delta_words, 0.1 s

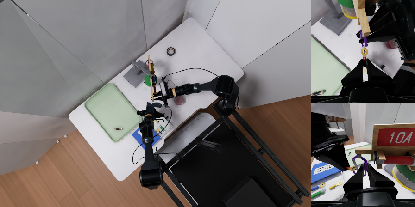R -15 1127 189, -94 28 -21, -22 0 98, 10. L -19 1139 124, 11 86 50, 99 -6 -12, 9. Camera 1284, 0 99 14, 100 0 0

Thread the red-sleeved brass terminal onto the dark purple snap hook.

R left 3 up 6 away 1 tipnear 1 tipleft 1 close 10 L right 1 up 1 away 1 cw 1 close 9
